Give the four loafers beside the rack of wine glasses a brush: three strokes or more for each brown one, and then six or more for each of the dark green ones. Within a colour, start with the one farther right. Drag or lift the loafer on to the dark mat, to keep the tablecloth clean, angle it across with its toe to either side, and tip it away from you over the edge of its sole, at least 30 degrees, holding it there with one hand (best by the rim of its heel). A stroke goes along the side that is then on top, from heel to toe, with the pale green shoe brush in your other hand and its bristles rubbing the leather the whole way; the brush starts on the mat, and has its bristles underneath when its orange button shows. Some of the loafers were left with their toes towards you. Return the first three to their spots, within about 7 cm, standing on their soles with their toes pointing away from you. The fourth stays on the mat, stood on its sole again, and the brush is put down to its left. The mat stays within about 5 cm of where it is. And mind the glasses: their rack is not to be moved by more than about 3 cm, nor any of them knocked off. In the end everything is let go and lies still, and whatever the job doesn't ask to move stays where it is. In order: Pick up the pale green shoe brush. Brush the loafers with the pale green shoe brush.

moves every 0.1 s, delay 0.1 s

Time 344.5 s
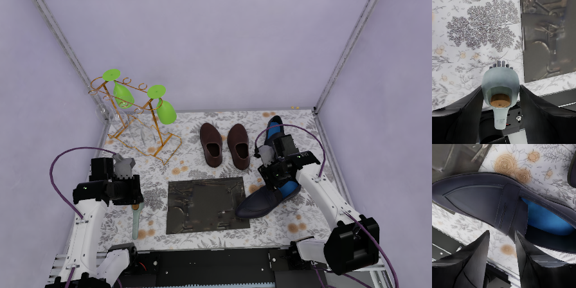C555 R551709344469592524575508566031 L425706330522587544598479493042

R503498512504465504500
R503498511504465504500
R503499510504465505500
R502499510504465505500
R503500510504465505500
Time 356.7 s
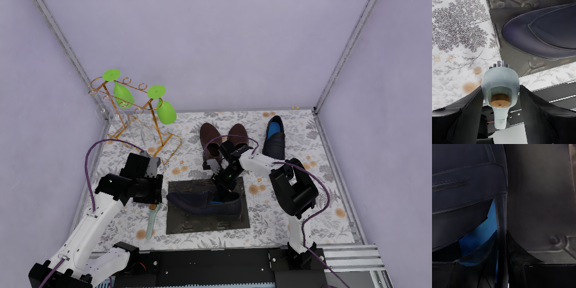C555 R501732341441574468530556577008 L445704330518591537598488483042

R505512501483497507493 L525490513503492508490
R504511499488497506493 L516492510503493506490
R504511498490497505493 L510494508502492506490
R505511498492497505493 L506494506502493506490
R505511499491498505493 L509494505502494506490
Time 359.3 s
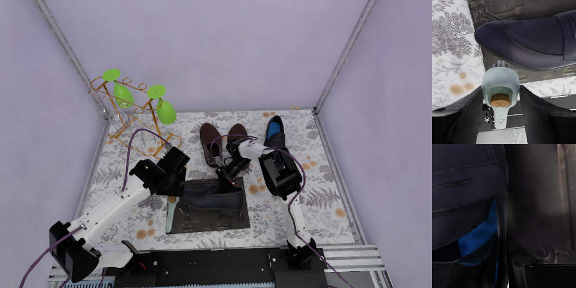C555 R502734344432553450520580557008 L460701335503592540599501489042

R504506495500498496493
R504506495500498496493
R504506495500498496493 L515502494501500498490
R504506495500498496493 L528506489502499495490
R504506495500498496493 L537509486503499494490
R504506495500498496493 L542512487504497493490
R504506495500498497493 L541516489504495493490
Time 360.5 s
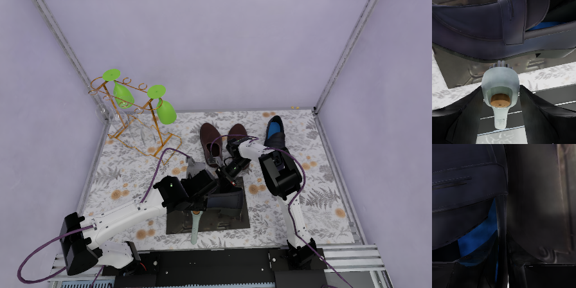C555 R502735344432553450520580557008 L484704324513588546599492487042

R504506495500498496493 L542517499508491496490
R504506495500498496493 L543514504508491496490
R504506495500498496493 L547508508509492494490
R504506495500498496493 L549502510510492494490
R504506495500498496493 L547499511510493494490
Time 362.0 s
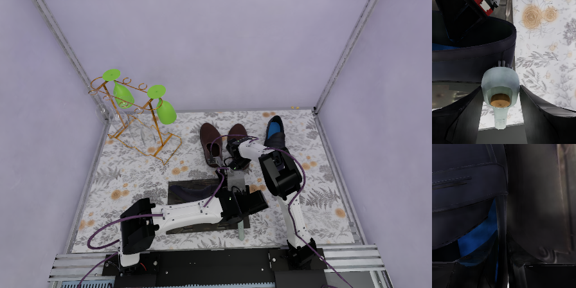C555 R502735344432553450520580557008 L520716329513577563599483500042

R504506495500498496493 L435512505504490522490
R504506495500498496493 L425512505504489526490
R504506495500498496493 L415510507504491528490
R504506495500498496493 L427511508503493525490
R504506495500498496493 L425507509502494523490
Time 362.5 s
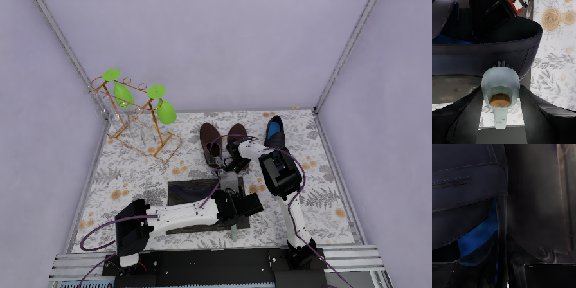C555 R502735344432553450520580557008 L509716327502577564599492506042

R504506495499498496493 L429504511502495521490
R504506495500498496493 L425501515498497518490
R504506495500498496493 L421498518495500516490
R504506495500498496492 L424498520492502514490
R504506494499498496492 L425502521489504513490
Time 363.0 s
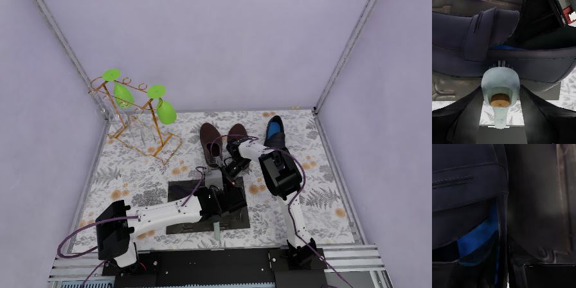C555 R502735344431553450519580557008 L495713329498579562600496508042

R504506494499498496492 L430507519487508512490
R504505494499498496492 L437511516486510511490
R504505495500498496492 L439514515485513509490
R504505495500498496492 L441515517485514508490
R504505495499498496492 L446517515487514507490
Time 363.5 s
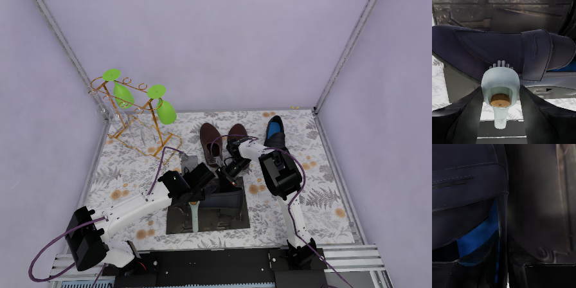C555 R502735344431553450519580557008 L474709337504587548600494503042

R504505494499498496492 L446519517488515507490
R504505494500498496492 L448520517490517505490
R504505494500498496492 L450520518491517504490
R504505494500498496492 L460499506494514504490
R504505495500497495492 L473477493497512505490
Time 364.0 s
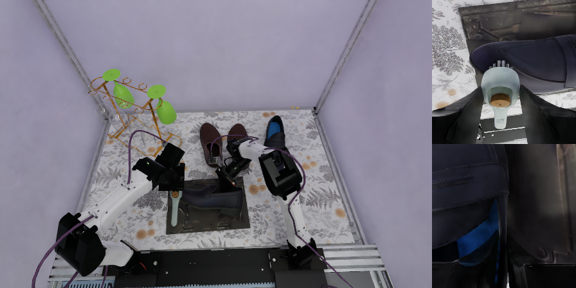C555 R502735344431552450519580557008 L458710344510592538600492495042

R504505495500497495492 L501476479499509503490
R504505495500497495492 L522478473502506500490
R504505495500498495492 L535490469503503498490
R504505495500498495492 L527499475
R504505495500497495492 L525503481502495499490
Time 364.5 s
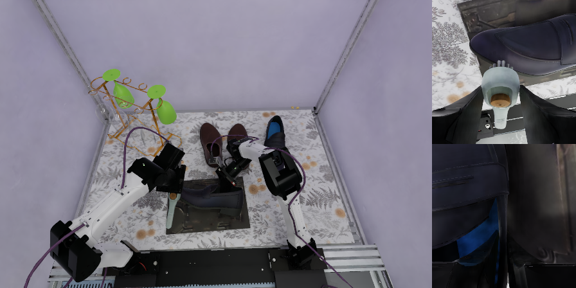C555 R502735344431552450519580557008 L464703336513591538598494482042

R504505495500497495492 L526504483503492499490
R504505495500497495492 L533505481505492498490
R504505495500498495492 L528505484504494498490
R504505495500498495492 L528508488504492498490
R504505495500497495492 L531511491505491498490
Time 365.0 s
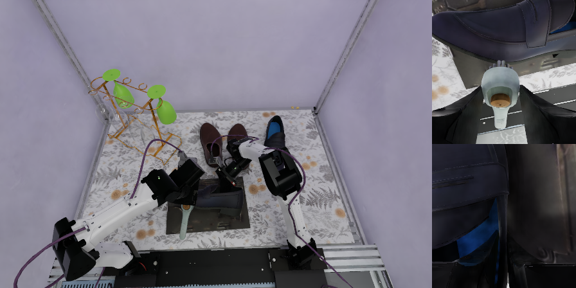C555 R502735344431552450519580557008 L475703328514590542599492485042

R504505495500498495492 L538514490506492498490
R504505495500498495492 L534512492505494497490
R504505495500497495492 L535510497506493496490
R504505495500497495492 L537509500507492495490
R504505495500498495492 L544511500509492495490
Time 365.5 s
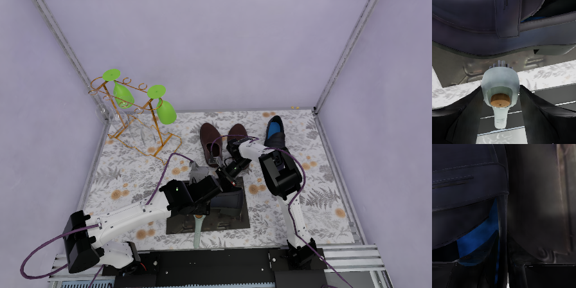C555 R502735344431552450519580557008 L485707323512588546599492488042

R504505495500498495492 L538511499507494496490
R504505495500498495492 L539508504508493495490
R504505495500497495492 L541503509509492495490
R504505495500498495492 L545501512510492495490
R504505495500497495492 L539502510508494496490
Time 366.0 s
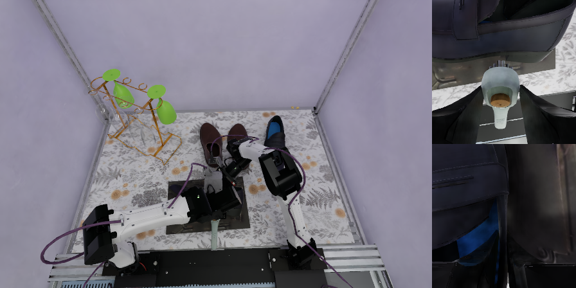C555 R502735344431552450519580557008 L502709322513583554599489493042

R504505495500498495492 L532503507507495496490
R504505495500498495492 L526501508507495497490
R504505495500498495492 L525500508507495497490
R504505495500497495492 L523502508507495498490
R504505495500498495492 L518504506506496499490
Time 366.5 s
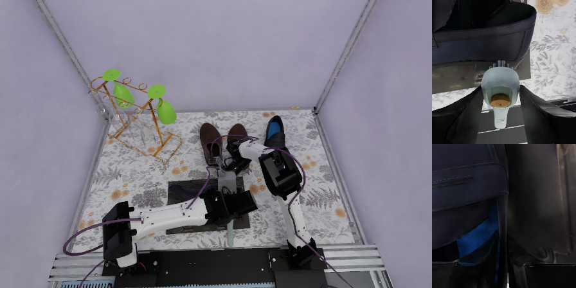C555 R502735344431552450519580557008 L512709323514580558599486495042

R504505495500498495492 L515504505505497499490
R504505495500498495492 L512503506504497499490
R504505495500498495492 L512502506504497500490
R504505495500497495492 L512503505504497500490
R504505495500498495492 L511504504504498500490
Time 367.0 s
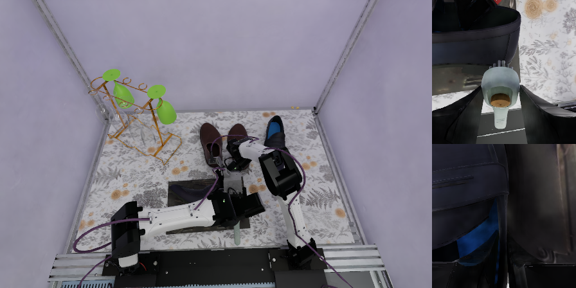C555 R502735344431552450519580557008 L517709324515578561599484497042

R504505495500498495492 L506506503503498502490
R504505495500498495492 L503506504503498502490
R504505495500498495492 L502505505503498502490
R504505495500498495492 L499506504503498502490
R504505495500497495492 L499506503502499502490
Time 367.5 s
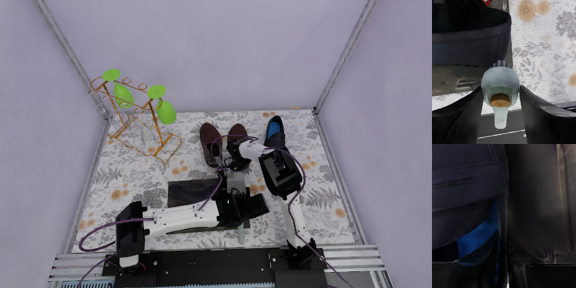C555 R502735344431552450519580557008 L520708324515577562598483498042

R504505495500498495492 L499506503502499502490
R504505495500498495492 L499506503
R504505495500498495492 L499505502
R504505495500497495492 L499503501
R504505495500498495492
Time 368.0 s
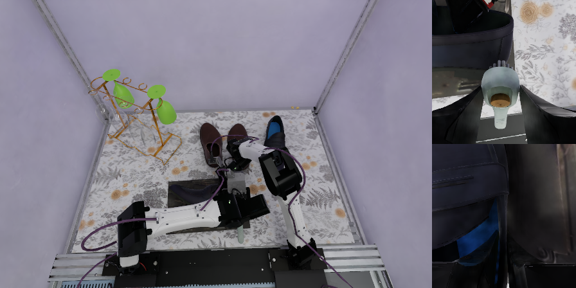C555 R502735344431552450519580557008 L520710325513576564599484498042

R504505495500498495492
R504505495500498495492
R504505495500498495492
R504505495500497495492
R504505495500497495492
R504505495500498495492
R504505495500498495492
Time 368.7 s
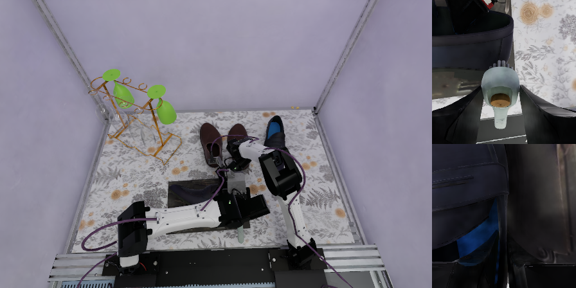C555 R502735344431552450519580557008 L519710325513576564599485498042

R504505495500498495492
R504505495500497495492
R504505495500498495492
R504505495500498495492 L504510509498498495490
R504505495500498495492 L508522518495497490490
R504505495500498495492 L509525521494496488490
R504505495500497495492 L494515517496494495490
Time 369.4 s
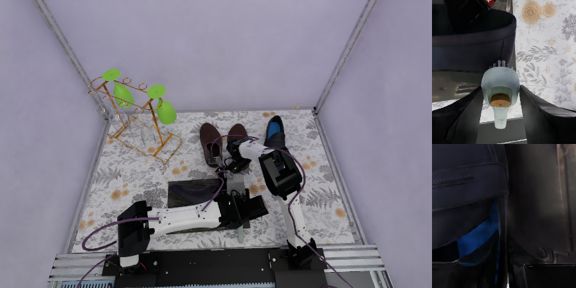C555 R502735344431552450519580557008 L519715326513576563599483500042

R504505495500498495492 L481503510499493502490
R503504495500498495492 L477502508500493505490
R503504495500498495492 L462503508501491511490
R503504495500498495492 L447504508502489517490
R503504495500498495492 L442504508502489520490
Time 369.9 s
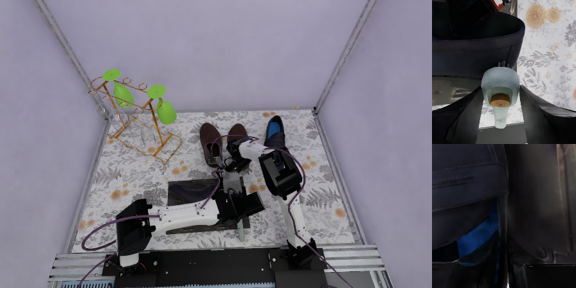C555 R502735344431552450519580557008 L518717328513577562597478506042

R503504495499498495492 L428502508502490524490
R503504495500498495492 L418502509502491526490
R503504495500498495492 L427502509502493524490
R503504495499498495492 L429499510502493522490
R503504495500498495492 L432496514498496518490
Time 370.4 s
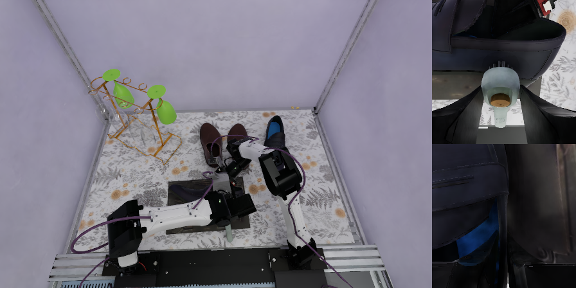C555 R502735344431552450519580557008 L505716327500578563599490512043

R503504495500498495492 L428493517495499515490
R503504495499498495492 L423491520492501514490
R503504495499498495492 L423493523489503513490
R504504495500498495492 L425499524487506513490
R504504494500497495492 L431504521485509513490
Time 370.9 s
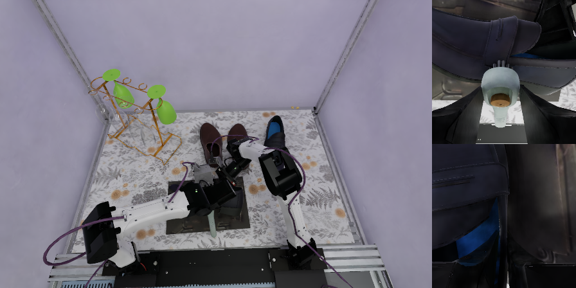C555 R502735344431552450519580557009 L489711332500582558599490514043

R504504494500497495492 L434508519485512511490
R504504494500498495492 L435510519485514510490
R504504494500498495492 L437512519486515510490
R504504495500497495492 L435513523489515511490
R504505495500497495492 L433516524491516511490
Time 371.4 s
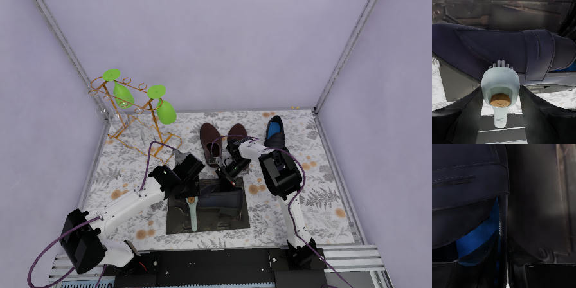C555 R502735344430552450519580556009 L471709340511590542599486505043

R504505495500497495492 L437518522491517509490
R504505495500497495492 L449497509494514509490
R504505495500497495492 L463475495496512509490
R504505495500497495492 L494473480498509506490
R504504495500497495492 L520473474501507500490
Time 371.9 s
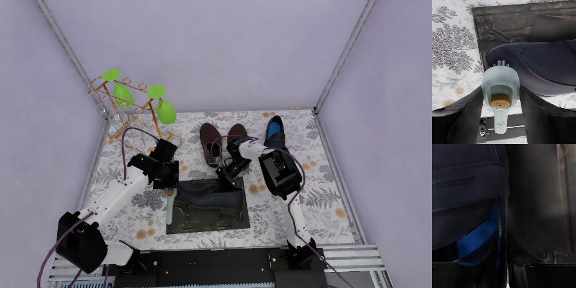C555 R502735344431552450519580557009 L454708344507594534600493498042

R504504495500497495492 L534483470503504497490
R504504495500497495492 L528489475502500496490
R503504496500498495492 L528492479502496496490
R503504496501498495492 L529495480503494496490
R503504496501498495492 L535497477504494495490
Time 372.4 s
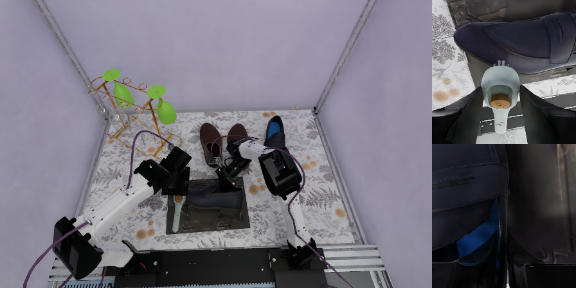C555 R502735344431552450519580557009 L467704335511592538599492492042

R503504496501498495492 L529497481503495495490
R503504496500498495492 L530500484503493494490
R503504496500498495492 L532502487504492494490
R504504496500498495492 L538504485505493494490
R503504496500498495492 L533505487503495495490
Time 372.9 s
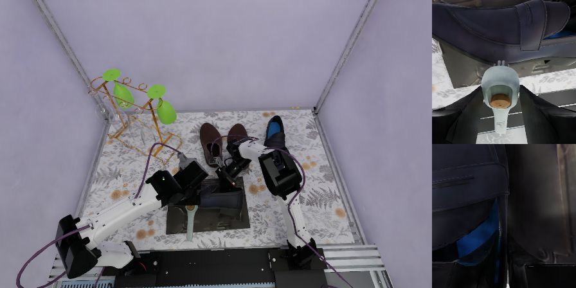C555 R502735344431552450519580557009 L480704327514589544599488493042

R503504496501498495492 L534509492503494495490
R503504496501498495492 L536509495504493495490
R503504496501498495492 L543510494506493494490
R504504496500498495492 L537507495505495495490
R503504496500498495492 L541500501505494493490
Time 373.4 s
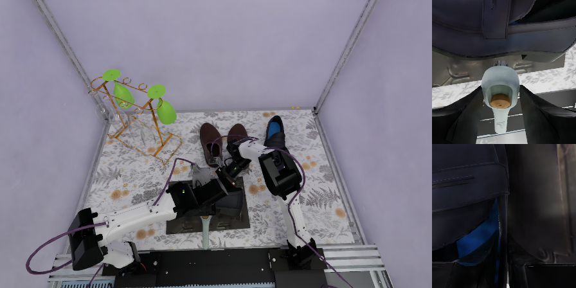C555 R502735344431552450519580557009 L491710322514587547599487495042

R504504496500498495492 L545494507507493491490
R503504496501498495492 L553491510508492490490
R503504496501498495492 L543493507507494491490
R503504496501498495492 L543492505506495492490
R504504496500498495492 L543490507507494492490
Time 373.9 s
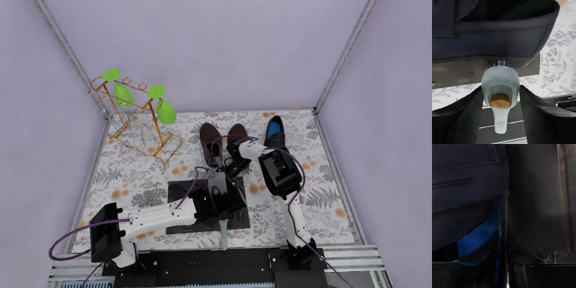C555 R502735344431552450519580557009 L506712321516583554598481499042

R504504496500498495492 L551488508508494492490
R503504496500498495492 L540491508507495493490
R503504496501498495492 L528505513505497495490
R503504496501498495492 L517516522503497496490
R503504496501498495492 L515523529502498497490
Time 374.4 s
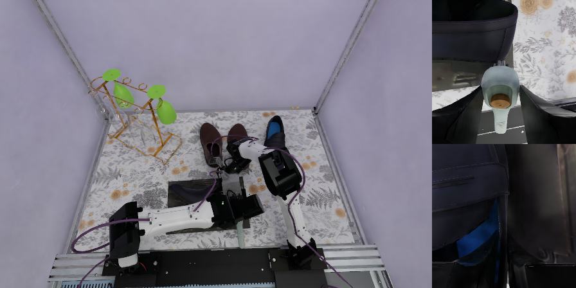C555 R502735344431552450519580557009 L519711323519578559597476501042

R504504496500498495492 L494522525502495505490
R504504496500498495492 L474516517503494512490
R504504496500498495492 L470506508503495513490
R503504496501498495492 L455505507503492518490
R503504496501498495492 L442506507504490522490
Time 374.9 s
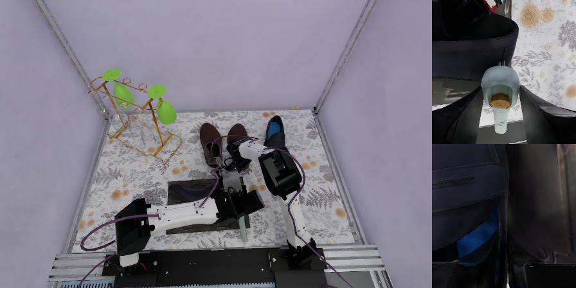C555 R502735344431552450519580557009 L520716328516577562597475506042

R503504496501498495492 L436506506503490524490
R504504496500498495492 L424504507503491527490
R504504496500498495492 L414503508502492529490
R504504496500498495492 L422504509502493527490
R503504496500498495492 L425502510502493525490
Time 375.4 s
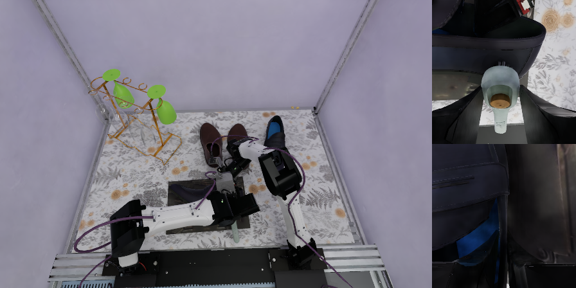C555 R502735344431552450519580557009 L510716327506577563598484511042

R503504496501498495492 L429498514498496520490
R503504496501498495492 L425496517495499517490
R503504496501498495492 L421493520492501516490
R504503496500498495492 L420495523489503515490
R504503496500498495492 L423499524487506515490
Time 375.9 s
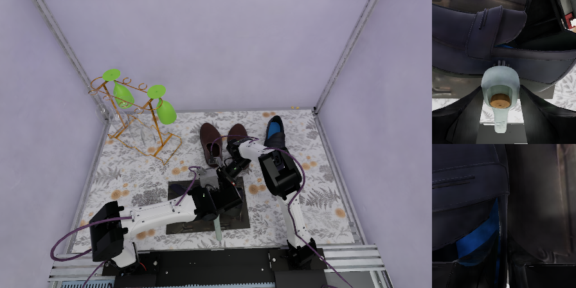C555 R502735344431552450519580557009 L492712331501580559598489513042

R504503496500498495492 L427505521485509514490
R503504496501498496492 L431509519484512512490
R503504496501498496492 L435512517483515510490
R503504496501498496492 L439513516485516510490
R504504496500498495492 L437514519488516510490
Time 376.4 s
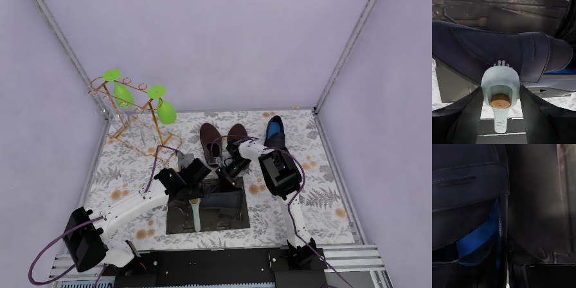C555 R502735344431552450519580556009 L476709338508588547599487508042

R504504496500498495492 L438517519489517509490
R504504496501498495492 L443518517490517508490
R504504496501498496492 L454516513492515508490
R504504496501497496492 L466495500495512508490
R504504496501497496492 L477474488496510507490
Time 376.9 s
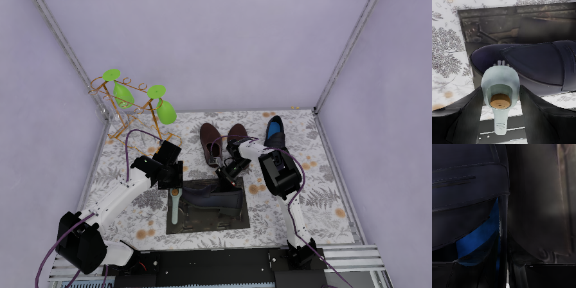C555 R502735344431552450519580556009 L457711346512592537599489498042

R504504496501497496492 L486474485496507505490
R503504496501498496492 L493475490498505502490
R503504497501498496492 L496485493499504501490
R503504497501498496492 L497491494498503500490
R503504497501498495492 L499491497499503499490
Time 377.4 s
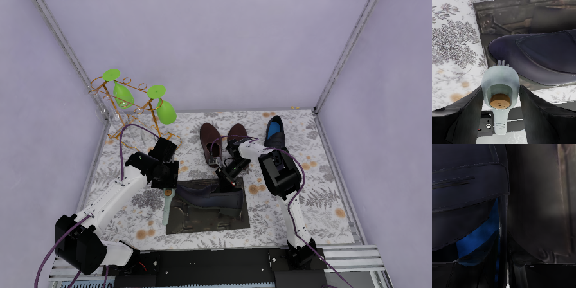C555 R502735344431552450519580557009 L454707342507594533600494494042

R503504497501498495492 L500490498500503499490
R503503497501498496492 L501491499500503498490
R503503497501498496492 L501494499
R503504497501498495492 L501496499
R503504497501498495492 L502498499
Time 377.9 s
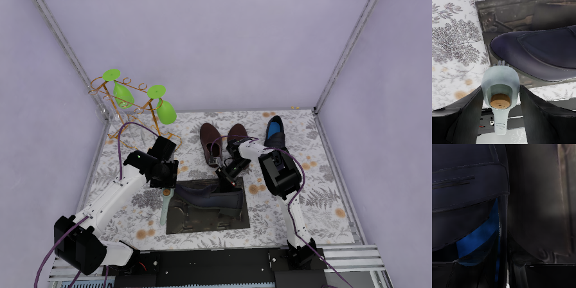C555 R502735344431552450519580557009 L453704342508594533600495492042

R503503497501498496492 L502499500
R503503497501498496492 L502500500
R503503497501498496492
R503504497501498496492
R503504497501498496492
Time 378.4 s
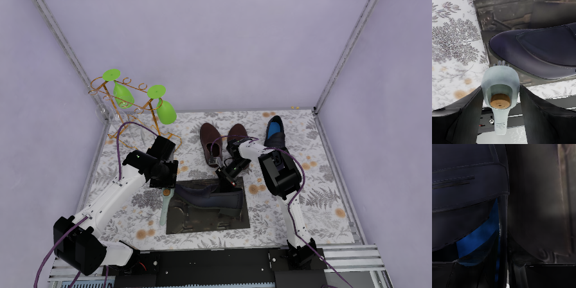C555 R502735344431552449519580557009 L453704342509594532599493491042

R503504497501498496492 L514500494504500500490
R503504497501498495492 L527499487508501499490
R504503497501498496492 L538499481511502498490
R504503497501498495492 L532502484510500499490
R503504497501498496492 L528506488509496499490
R503504497501498496492 L528508490509493500490
R503504497501498496492 L534510486509492500490
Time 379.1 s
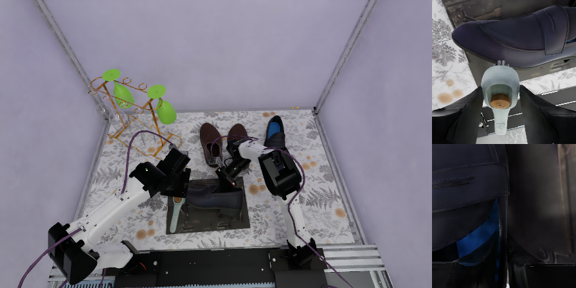C555 R502735344431552449519580557009 L467702334514590541598492483042

R503503497501498496492 L529508489508493499490
R504504497501498496492 L528510491508491498490
R503504497501498496492 L529514493508490499490
R503504497501498496492 L534518489508490499490
R503504497501498496492 L530518491506492500490
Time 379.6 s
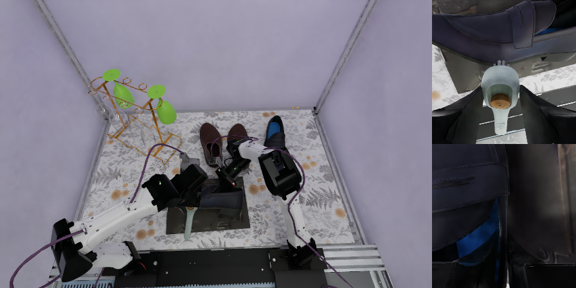C555 R502735344431552449519580557009 L479702327517586548598490483042

R503503497501498496492 L531520496507490499490
R504503497501498495492 L533519500508489498490
R504503497500498495492 L540520499510489498490
R503503497501498496492 L534516500509492498490
R503504497501498496492 L538508505510491496490
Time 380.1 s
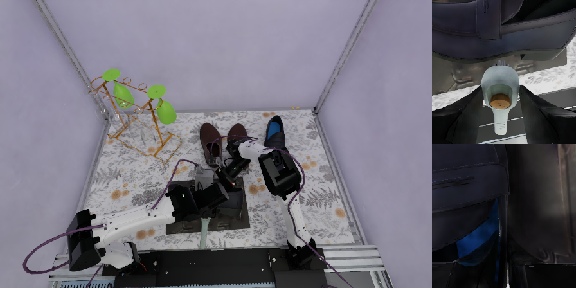C555 R502735344431552449519580557009 L493709321515584552599491486042

R503504497501498496492 L541501510512490494490
R503504497501498496492 L549499512513490494490
R503504497501498496492 L540502509512492495490
R503504497501498496492 L539503507511492496490
R503504497501498496492 L538501508512491496490
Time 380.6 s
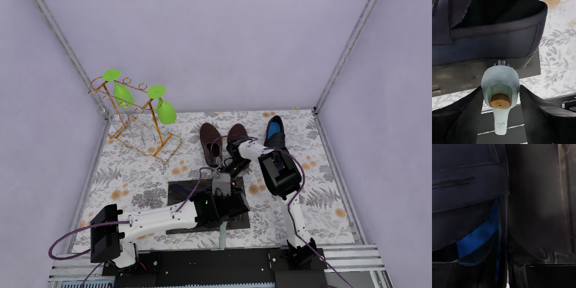C555 R502735344431552449519580557009 L508710321517579559599487489042

R504504497501498496492 L546498509513491495490
R504503497501498496492 L534502509511492497490
R504504497500498496492 L521516515509494499490
R503504497501498496492 L511527525507494500490
R503504497501498496492 L509533532507495500490
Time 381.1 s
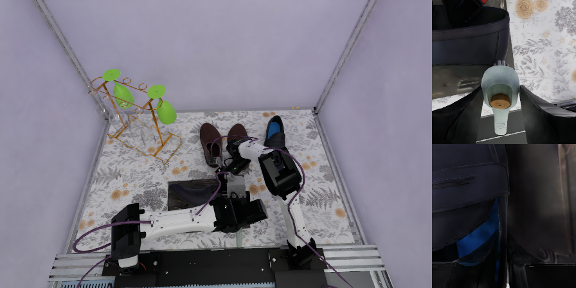C555 R502735344431552449519580557009 L521709323519573565598482493042

R503504497501498496492 L489532529507493507490
R503504497501498496492 L469526520507492514490
R503504497501498496492 L461516511507492516490
R504504497501498496492 L452512507507491518490
R504503497501498496492 L438512506507489522490
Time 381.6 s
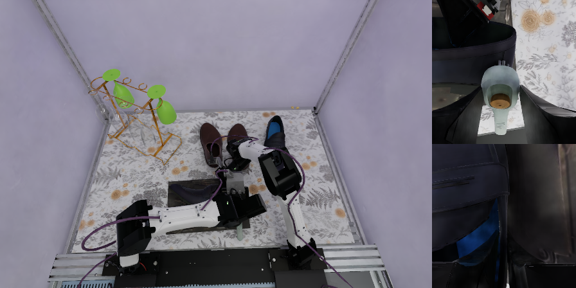C555 R502735344431552449519580557009 L519715329514573567599483497042

R504504497501498496492 L429512506507488526490
R503504497501498496492 L418510508506490527490
R503504497501498496492 L429511509506492525490
R503504497501498496492 L427508510505493523490
R504503497501498496492 L431504513505494521490
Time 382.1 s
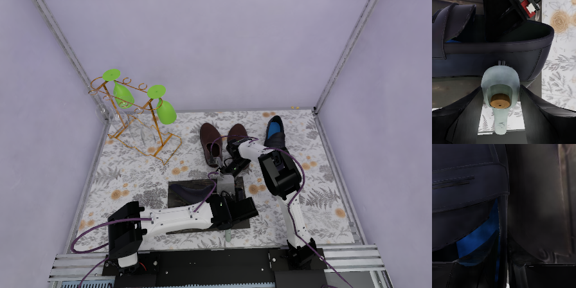C555 R502735344431552449519580557009 L506715327502573568600494503042

R504503497500498496492 L428501517501497518490
R504504497500498496492 L423499521497499516490
R503504497501498496492 L425499523494501515490
R503504497501498496492 L427503524491503514490
R503504497501498496492 L432509522488506513490
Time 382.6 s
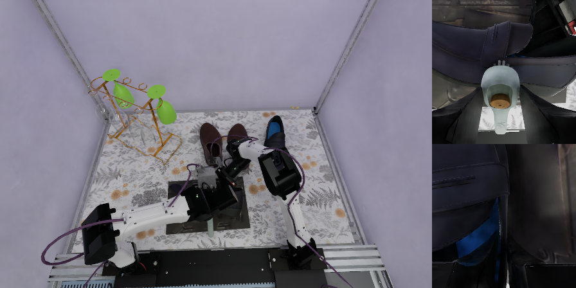C555 R502735344431552449519580557009 L487709333501577564600495505042

R504504497501498496492 L440513517487508513490
R504504497501498496492 L443516517486511511490
R504504497501498496492 L445518518486513510490
R504504497501498496492 L450520515486513508490
R503503497501498496492 L450521517488513507490
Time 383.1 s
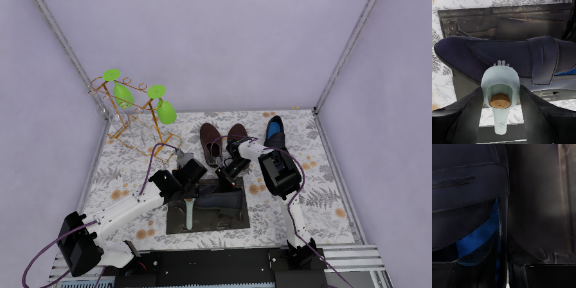C555 R502735344431552449519580557009 L469708341507586551600493498042

R504504497501498496492 L453522517489515506490
R504504497501498496492 L454521517490515505490
R504504497501498496492 L463500506493512506490
R503503497501498496492 L477478492495510506490
R504504497501498496492 L505478477497508503490
